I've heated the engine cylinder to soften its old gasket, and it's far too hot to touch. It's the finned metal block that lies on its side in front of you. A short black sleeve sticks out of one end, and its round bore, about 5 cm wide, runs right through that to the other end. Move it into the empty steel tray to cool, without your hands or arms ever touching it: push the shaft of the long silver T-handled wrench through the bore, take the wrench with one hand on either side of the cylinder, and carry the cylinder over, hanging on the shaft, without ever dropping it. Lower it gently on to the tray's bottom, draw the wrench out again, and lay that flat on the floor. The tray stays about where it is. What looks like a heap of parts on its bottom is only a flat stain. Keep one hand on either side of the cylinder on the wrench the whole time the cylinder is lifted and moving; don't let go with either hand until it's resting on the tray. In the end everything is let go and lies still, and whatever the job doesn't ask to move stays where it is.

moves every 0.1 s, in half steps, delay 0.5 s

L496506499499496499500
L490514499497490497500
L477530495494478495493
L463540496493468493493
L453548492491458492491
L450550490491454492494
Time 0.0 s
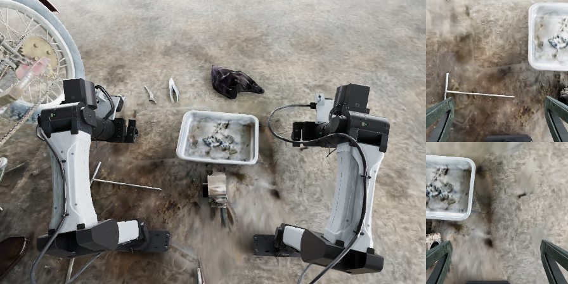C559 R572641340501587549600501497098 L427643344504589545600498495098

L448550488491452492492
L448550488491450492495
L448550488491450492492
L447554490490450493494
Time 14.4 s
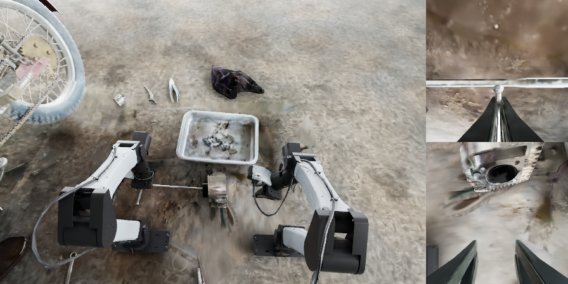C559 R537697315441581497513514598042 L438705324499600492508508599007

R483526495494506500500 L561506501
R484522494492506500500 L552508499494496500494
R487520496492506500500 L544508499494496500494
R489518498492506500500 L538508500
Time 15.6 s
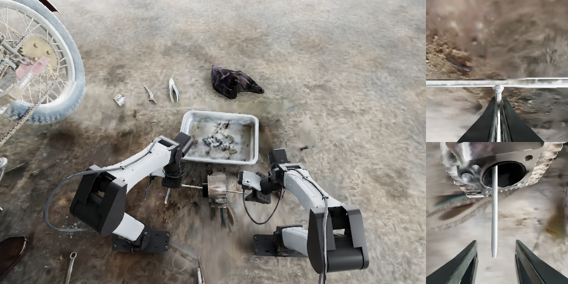C559 R530707315442581499513511599042 L464705324498599490514511598007

R498506496496504499500 L507510501
R500504497496504499500 L503510500
L501510499
L501510499
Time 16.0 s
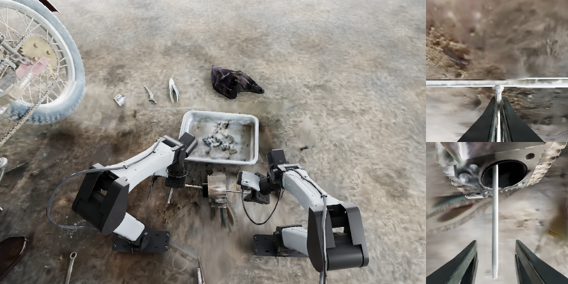C559 R530708315442581499514512598042 L467705324498599490514510598007

L501508499
L501504499
hold
hold
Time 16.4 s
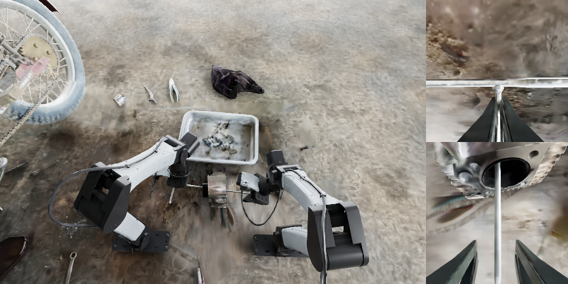C559 R529709314442581498514512598042 L468705324498599490514511598007

hold
R501502501499500499460
R501502501499500499460
R501500501499500499484
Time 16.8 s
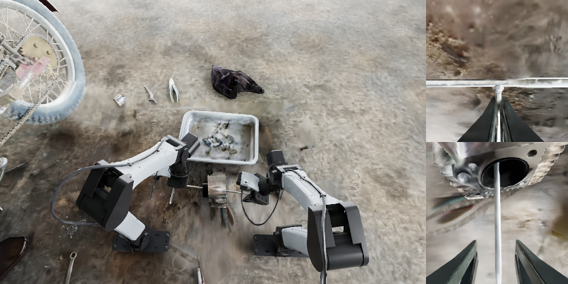C559 R529709314442581498515513598042 L468706324498599488514512598007

R500500500500500500495
R501500501500500500495
R500500500500500500495
R500496503 L500496500
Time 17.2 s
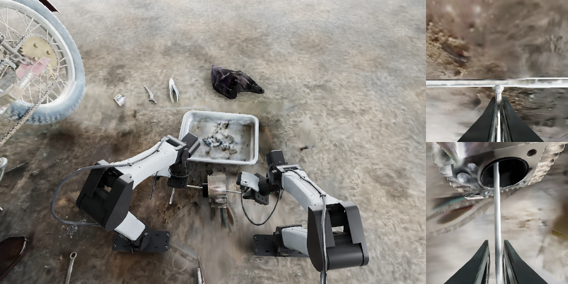C559 R529709314442581498515513598012 L468706324498599488514513598007

R502492504 L500492500
R502480507 L500480503
R500468508 L502468504
R502450513 L503452508
R502440515 L503442511506500497494
R502426518508500500495 L502428513508500497494
R501412520511500499494 L502414513511498497494
R500394530518500501494 L501396520517498496494
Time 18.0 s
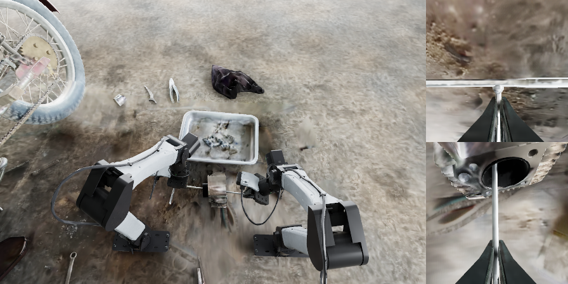C559 R529708314441581497515515598007 L468705323497599486514514598007

R498382538524500503494 L500386527524498495494
R494382551527500503494 L496386540527498494494
R492388560530500503494 L494390548528498493494
R488406578531500504494 L492412566528498493494
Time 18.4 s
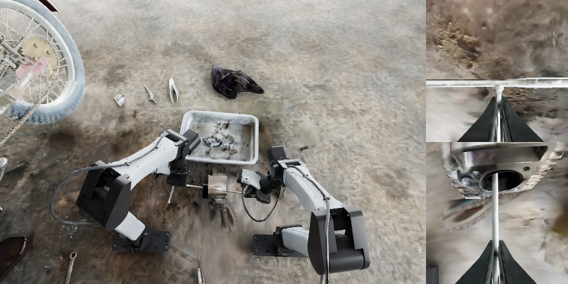C559 R529702312443582493515519597007 L469699322497598482514518597007

R484422589529500504494 L488430576527500494494
R485444573520500505494 L488452564520500493494
R485458579520500505494 L489468568517500496494
R486462587520498505494 L488474576518500495494
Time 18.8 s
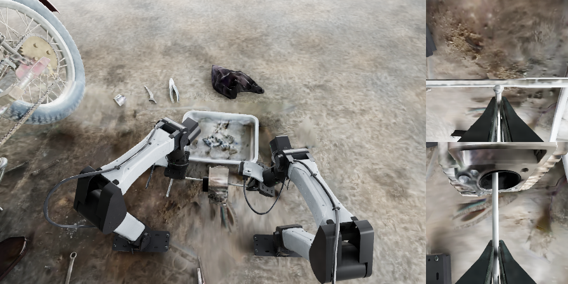C559 R530690315444583495515516598007 L469686324497599486514514598007

R486462593523498505494 L488474581520498496494
R486462598524498503494 L487474586521500495494
R488460600526498504494 L489472587521500495494
R488460600526498504494 L489472587521500495494
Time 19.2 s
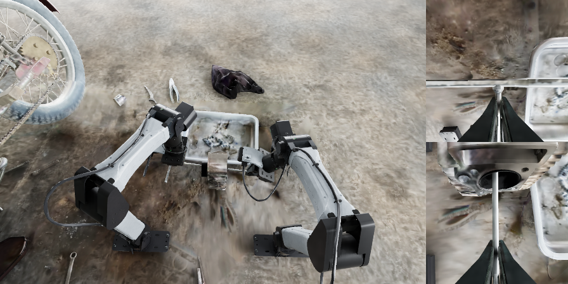C559 R529681327445584504514505599007 L468676335498600497514503599007

R486460601526498504494 L487472588521500495494
R487458604526498504494 L489472590521500495494
R488456603526498504494 L487470588524498495494
R488458603526496504494 L487470588522498496494
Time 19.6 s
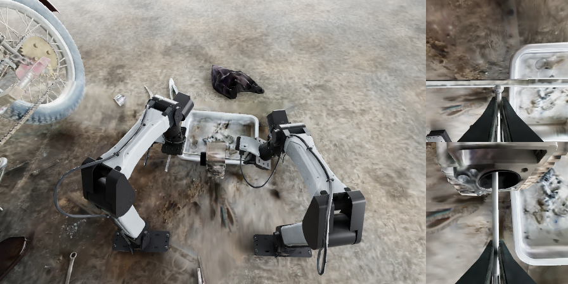C559 R528681339446584507513501599007 L467676347498600502512498599007

R487458604526496504494 L489470590522498496494
R488458597526498504494 L488470584522500496494
R489468595524498506494 L488482584520500496494
R489476595522498506494 L488488584517500496494
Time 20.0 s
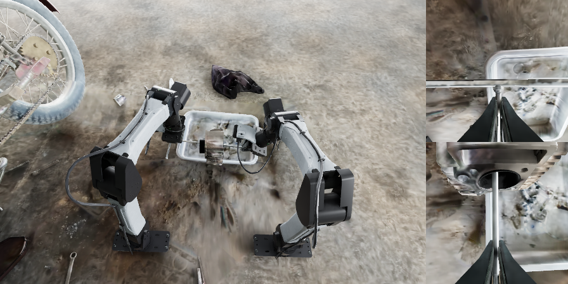C559 R527682353447584511512495599007 L466677360499600507511493599007

R490472577519498506494 L490486567517500496494
R492486566516498506494 L493498556513500495494
R493492558515498508494 L494506548511500497494
R493504556515498508494 L494516548511500497494
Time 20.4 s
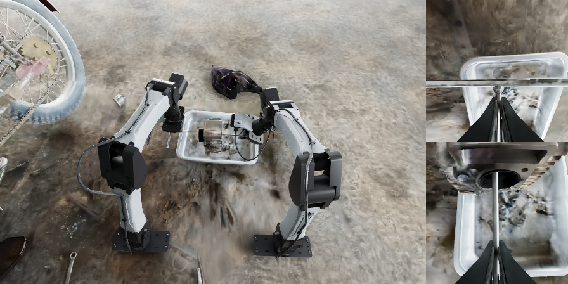C559 R525683366447584515511490599007 L464679372500599512510488599007

R492512547512498508494 L495524538508500497494
R494510533512498508494 L494520524508500497494
R494510524510498509494 L495520514507500498494
R494514513509498511494 L494522503
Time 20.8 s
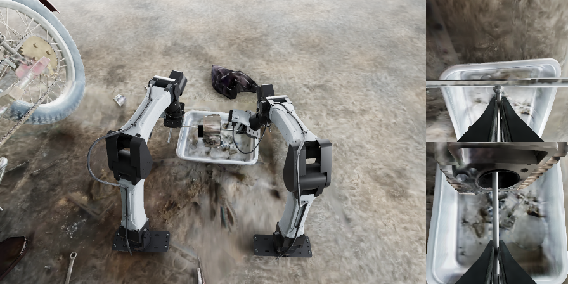C559 R524689375448584515511489599007 L463684381500599513510487599007

R492518506508498512494 L494524497
R492518503506498514494 L494520495504500501494
R492510503506498514494 L494512495
R493502505508498515494 L493502496506500503494
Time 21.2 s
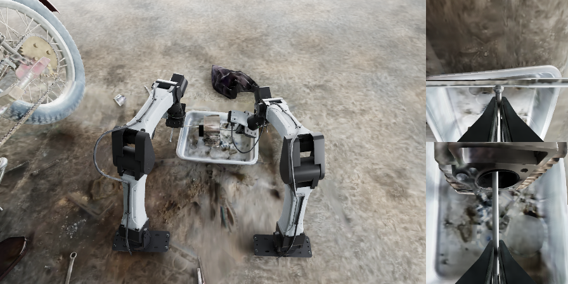C559 R524697380448584516511488599007 L463692386500599514510486598007

R492496500504498514494 L490496493
R491498498504498514494 L488496489
R491500498504496514494 L490496491503498506494
R491502495501496514494 L490498488
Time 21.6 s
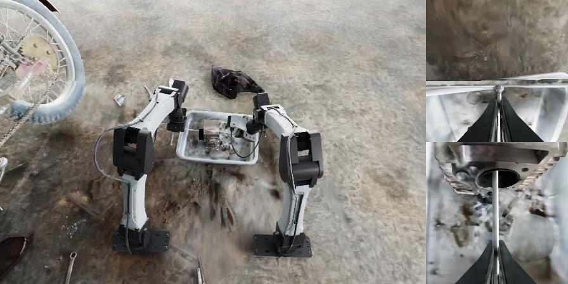C559 R524705380447583517511487599007 L463699386500599515510486598007

R491502498501496514494 L491498489
R491500498502496513495 L490496491503498506494
R490500496501496514495 L490496491503498506494
R490500496502496515495 L491494489503498506494
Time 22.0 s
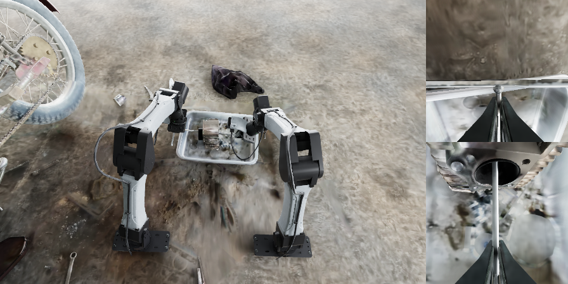C559 R524707381446582519511485598007 L463701387499599516510485598007

R491498498502496513495 L490494491503498506494
R489494498501496514495 L490490491502498504494
R490490499502496513495 L490488491
R492490500502496513495 L488488492
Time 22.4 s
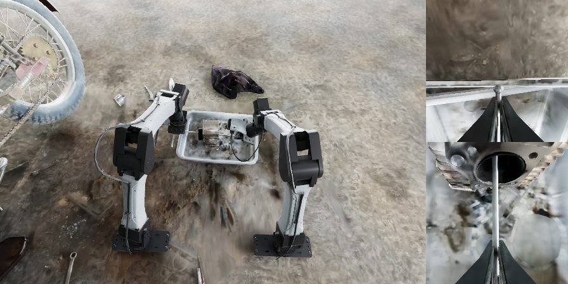C559 R524709380446582519512485598007 L463703386499599515511485598007

R492490500502496513495 L488488492
R492490500502496513495 L490488493
R492490500502498510495 L493490496
R494494500500498508495 L497496497
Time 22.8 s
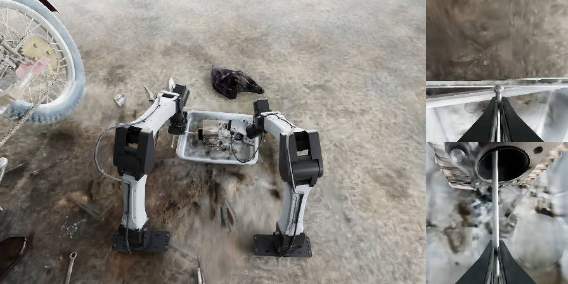C559 R524710380445581519512485598007 L463704386498599515511485598007

R497496497
R497496497
hold
hold
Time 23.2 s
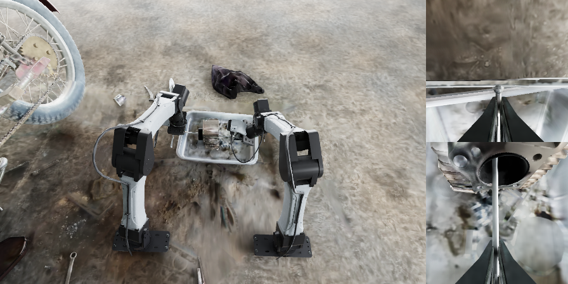C559 R523710380443580519511484598007 L462703385497599516510484598007

hold
hold
R497498500500500500534
R499496499500500500534
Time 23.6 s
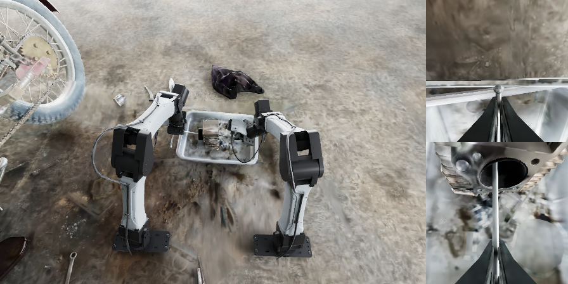C559 R523709380441578519511484598007 L462702385497599517510484598007

R504500501500502497522
R512504505501504493500
R516496503501504490500 L493498502500498503494
R517488502501502490500 L487496502
R525464499502502491500 L473494506499496507494
R530436503505502494500 L462490506498494509494
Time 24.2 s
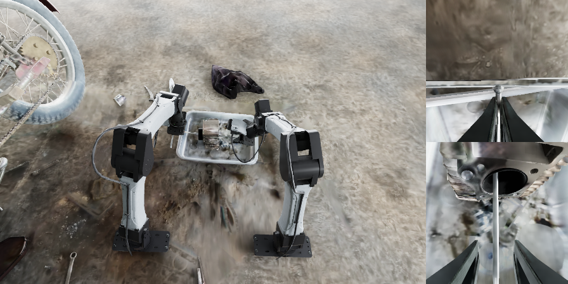C559 R521708380437576518510485598039 L462702385497599516510484598007

R537404510511500494500 L444486511499494510494
R539380519518500495500 L429482522502492510494
R528396526524498495500 L443482524503496508494
R525410520522496496500 L436482523506500505494
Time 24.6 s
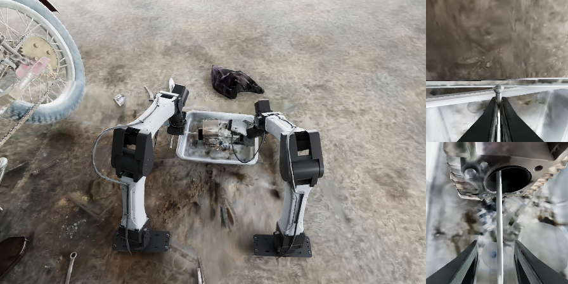C559 R522709378438577515511489599040 L462702385496599516510484598007

R523420510515496495500 L429482522504502504494
R522426509515496495500 L431484516
R518430516520496496500 L424480515
R515436513520496496500 L423476516504506501494
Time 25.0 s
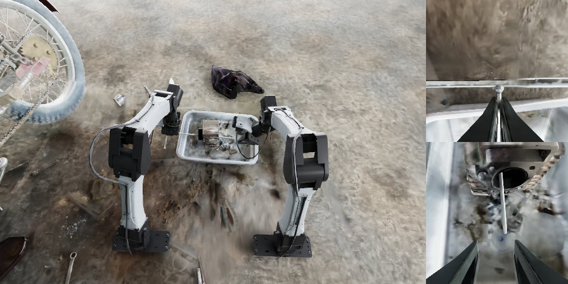C559 R527700376439578514513493599040 L454702384492599512506488599007

R512446511514496496500 L430476515506506500494
R509454511514496496500 L424472518506506500494
R506458514515496498500 L424470518507508498494
R506464511514496496500 L433468520508508500494
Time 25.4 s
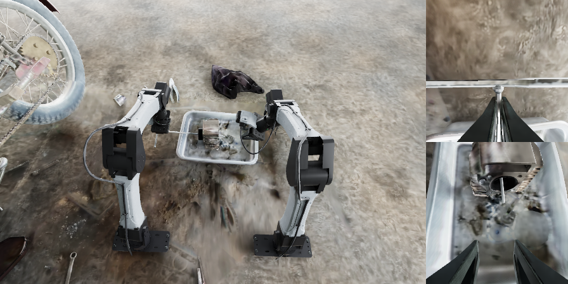C559 R529693376439578514513493599040 L444701385490599512504489599007

R508464510514496496500 L429468522508508500494
R508464512514498496500 L426468522507508498494
R508464512514498496500 L433472520507506498494
R506468508511498497500 L426482516506506497494
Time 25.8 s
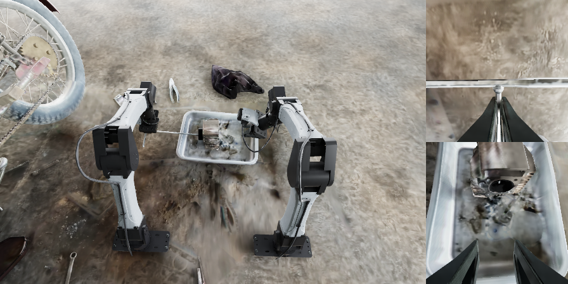C559 R530689376439578515513491599040 L430701385489599510503490599007

R506480505508498497500 L425490511501506496494
R503494503 L431494510498508496494
R504504501 L427504504495508493494
R503506500 L426514495491508489494
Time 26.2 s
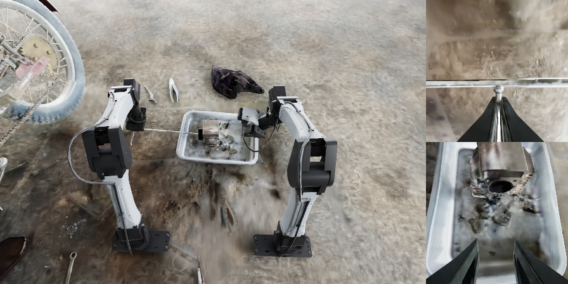C559 R531688376439578516512489599040 L418698387488599512504488599007

R501504499 L427516494492506488494
L423520492492506488494
L425524491492508488494
L439524496494508489494
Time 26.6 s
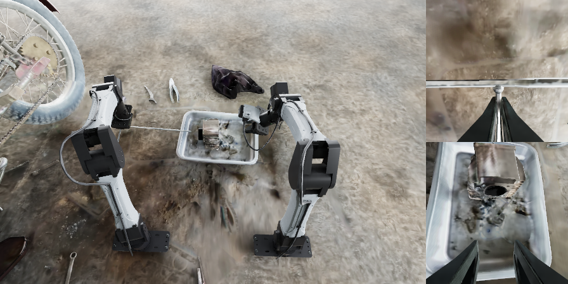C559 R531684377439577519511484598040 L406694386489598514503487599007

L448548498492508490494
L455566499493508493494
L469564501493506493494
L476570500494504495494
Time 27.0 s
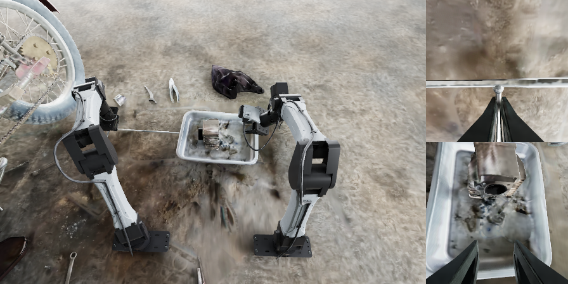C559 R531684377440578519511484598040 L392695383493600507502493600007

L480568507
L486572501496504496494
L494564492491504495494
L497564492491502495494
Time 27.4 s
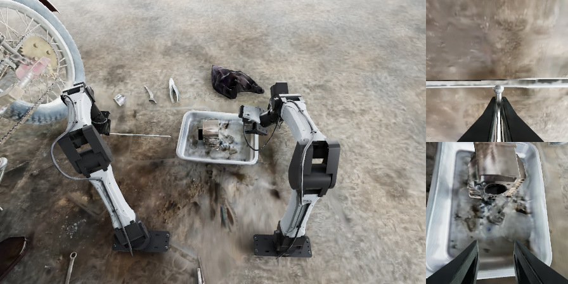C559 R531684377440578519511484598040 L384699380496600503503497600007

L497558494494502495494
L497556497496502496494
L498556496494502495494
L498554493494502495494
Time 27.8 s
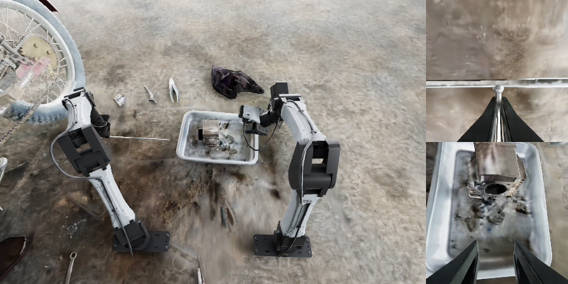C559 R531684377440578519511484598040 L381707381497600502504498600007

L498550493494502495494
L498548493496500496494
L497548494496500496494
L498548493494500495494
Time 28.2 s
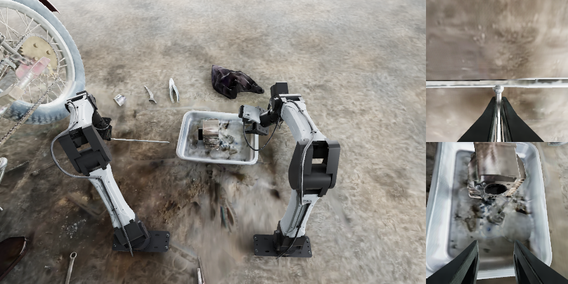C559 R531684377440578519511484598040 L380711381497600502505499600007

L498542493494500495494
L498538493496500496494
L497534494496500496494
L498532493496500496494
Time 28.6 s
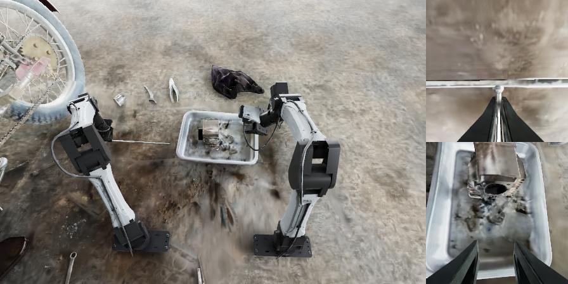C559 R531684377440578519511484598040 L380714381497600501505499600007

L497528494
L497530494496500496494
L498526496
L499518499
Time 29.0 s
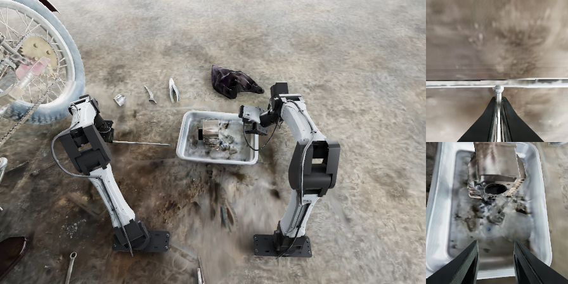C559 R531684377440578519511484598040 L380716381497600501505499600007

L499508501
L499504501
L499504501
L499504501
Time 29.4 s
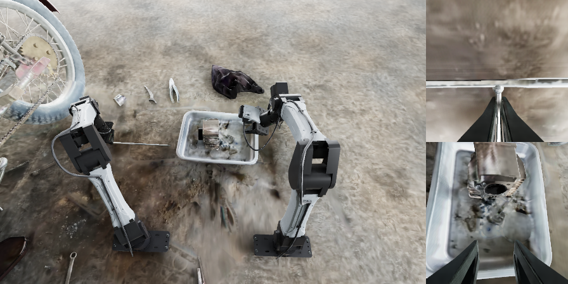C559 R531684377440578519511484598040 L380718380498600500505500600007

L499504501
L499504501
L497504500
L497504500
L497504500
L497504500
L496504499
L496502499499500501534
L499502499499500501534
L501502499500500500521
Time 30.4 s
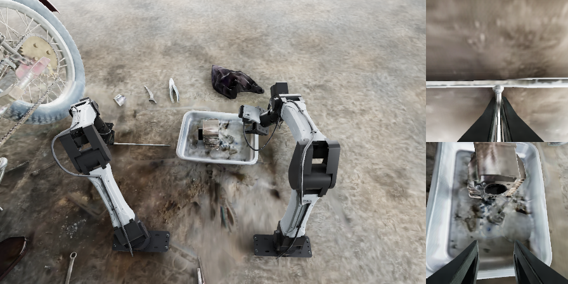C559 R531684377440578519511484598040 L380719380500600500504500600007

L507502498
L507490498
L507478498
L507446498
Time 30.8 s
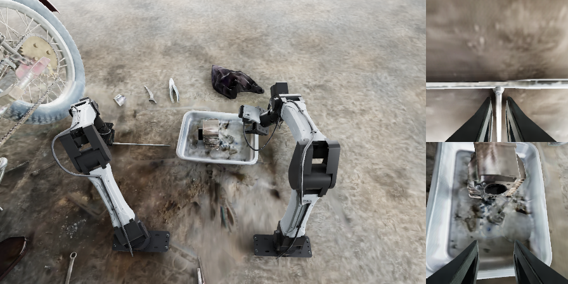C559 R531684377440578519511484598040 L380719380498600499505501600028

L506414503
L502386510507498498500
L498372514510498501500
L499394513510498501500
L502422513510498501500
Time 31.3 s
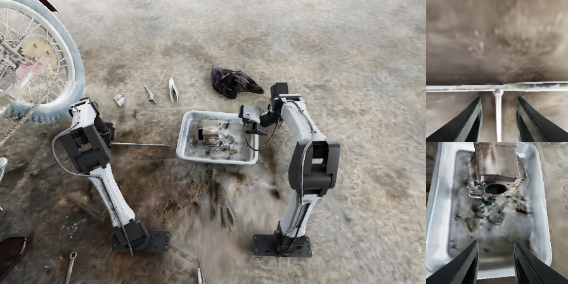C559 R531684377440578519511484598040 L379719380498600498506502600039

L506456505507498498500
L507472501
L507476501
L507474501
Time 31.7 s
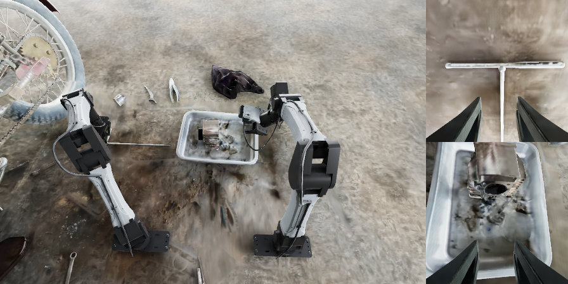C559 R531684377440578519511484598040 L379705379499600497506503600039

L507474501
L507472501
L506474503506498500500
L506476503506498500500
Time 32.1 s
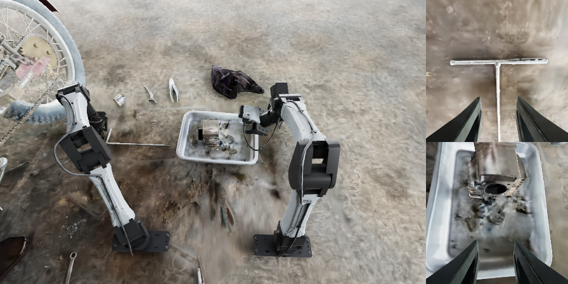C559 R531684377440578519511484598040 L379701380498600498506502600039

L506478503
L503478503
L500480503
L499482501
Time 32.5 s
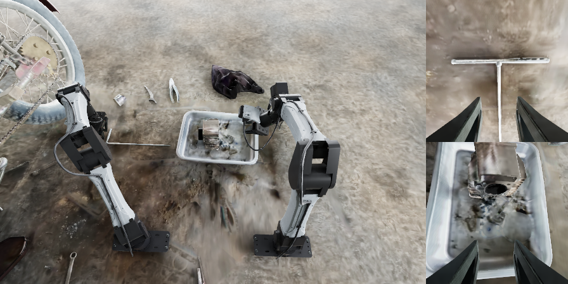C559 R531684377440578519511484598040 L379700380498600498506502600039

L499486501
L500490500
hold
hold
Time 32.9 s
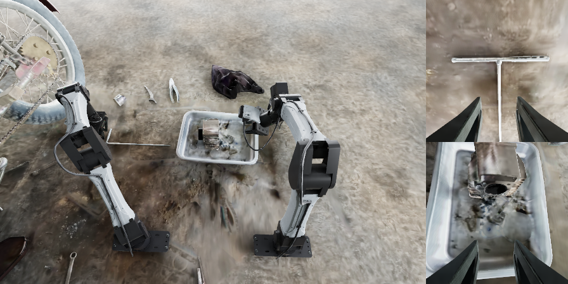C559 R531684377440578519511484598040 L379700380499600498506502600039

L501504499
L501504499
L501504499
hold
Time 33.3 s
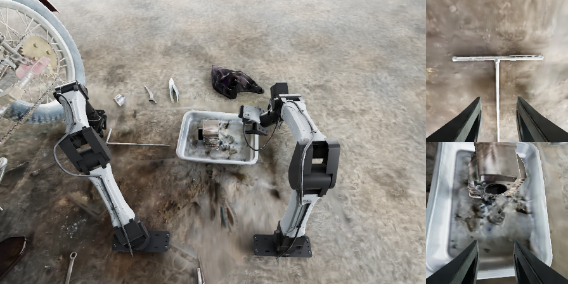C559 R531684377440578519511484598040 L379697380498600500505500600039

hold
hold
hold
hold
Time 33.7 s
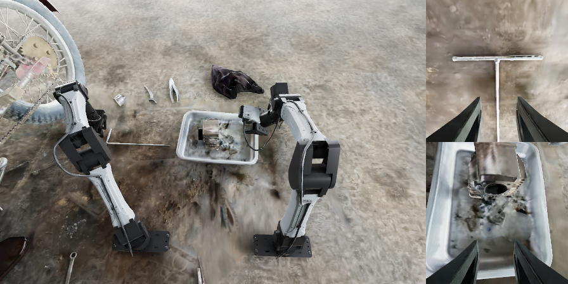C559 R531684377440578519511484598040 L379697380498600500505500600039

hold
hold
hold
hold
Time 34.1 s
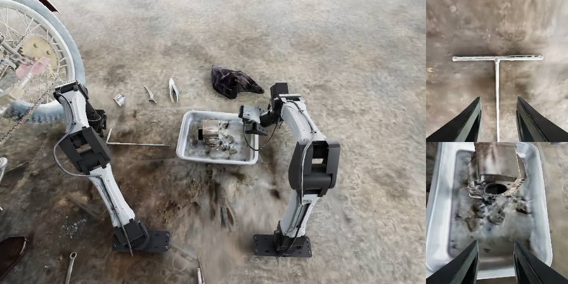C559 R531684377440578519511484598040 L379697380498600500505500600039

hold
hold
hold
hold
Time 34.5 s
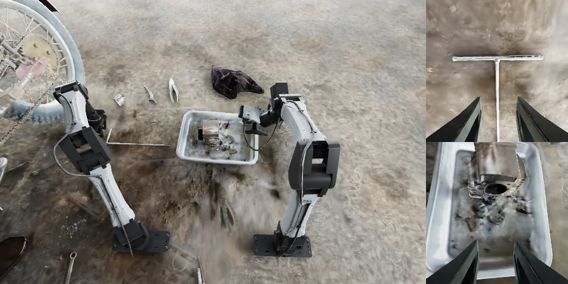C559 R531684377440578519511484598040 L379697380498600500505500600039

done
